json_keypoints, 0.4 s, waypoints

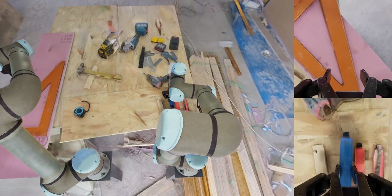R 393 -204 66, -1 0 -100, 8 -100 0, 29. L 504 756 169, 0 0 -100, 67 74 0, 67. Camera -139 -20 1036, 49 -2 -87, -4 -100 0
{"right": {"points": [394.5, -204.2, 186.1, 391.3, -179.6, 66.2, 395.0, -228.3, 66.0]}, "left": {"points": [503.6, 756.7, 288.9, 532.6, 788.6, 168.8, 474.5, 724.3, 168.9]}}

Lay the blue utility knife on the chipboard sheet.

{"right": {"points": [364.6, -196.1, 176.4, 362.4, -185.8, 56.4, 364.3, -205.9, 56.4]}, "left": {"points": [503.7, 756.7, 288.8, 532.5, 788.4, 168.8, 474.6, 724.5, 168.9]}}
